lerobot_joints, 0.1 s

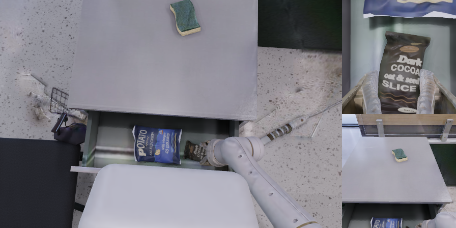R joints -52 15 67 121 7 47 -80, 249 -121 -210, 1 36 -93, 100 -2 0, 56. Camera 154 -5 917, 21 1 -98, 5 -100 0
{"j1.pos": -51.6, "j2.pos": 15.2, "j3.pos": 67.2, "j4.pos": 121.4, "j5.pos": 7.4, "j6.pos": 46.5, "j7.pos": -79.6, "grip.pos": 31}

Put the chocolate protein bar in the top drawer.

{"j1.pos": -51.6, "j2.pos": 15.2, "j3.pos": 67.2, "j4.pos": 121.4, "j5.pos": 7.4, "j6.pos": 46.5, "j7.pos": -79.6, "grip.pos": 46}
